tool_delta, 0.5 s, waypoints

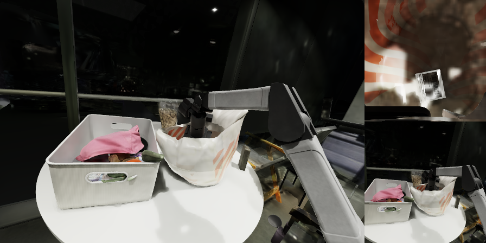R 106 312 552, 18 88 44, 95 -4 -30, 62. Camera 415, 5 30 95, 98 -18 0

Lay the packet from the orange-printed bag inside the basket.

R488511563506501497512
